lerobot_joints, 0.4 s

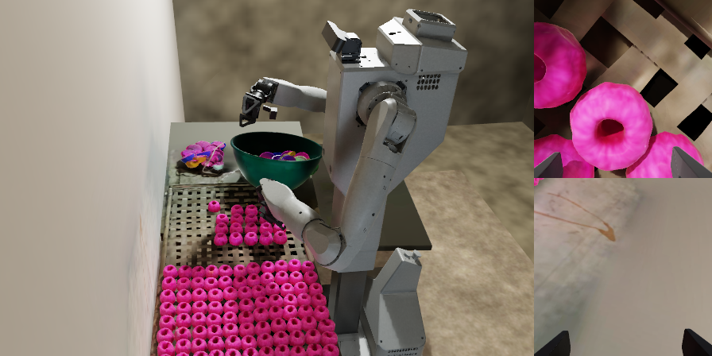R joints 16 -43 -13 132 37 46 28, 426 -189 439, 46 88 -16, -13 25 96, 63. L joints 31 34 -75 -107 -32 16 79, 313 -20 46, -23 -17 -96, -64 77 1, 60. Camera 537 1515 1332, -10 -82 -56, -99 12 0
{"right_j1.pos": 15.8, "right_j2.pos": -42.9, "right_j3.pos": -13.0, "right_j4.pos": 131.7, "right_j5.pos": 36.9, "right_j6.pos": 45.6, "right_j7.pos": 27.9, "right_grip.pos": 70, "left_j1.pos": 31.0, "left_j2.pos": 34.4, "left_j3.pos": -74.5, "left_j4.pos": -106.5, "left_j5.pos": -32.2, "left_j6.pos": 15.8, "left_j7.pos": 78.8, "left_grip.pos": 67}

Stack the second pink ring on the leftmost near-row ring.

{"right_j1.pos": 15.9, "right_j2.pos": -43.0, "right_j3.pos": -13.4, "right_j4.pos": 131.8, "right_j5.pos": 36.7, "right_j6.pos": 45.2, "right_j7.pos": 28.1, "right_grip.pos": 70, "left_j1.pos": 29.7, "left_j2.pos": 32.8, "left_j3.pos": -75.3, "left_j4.pos": -103.7, "left_j5.pos": -33.3, "left_j6.pos": 14.8, "left_j7.pos": 76.6, "left_grip.pos": 55}
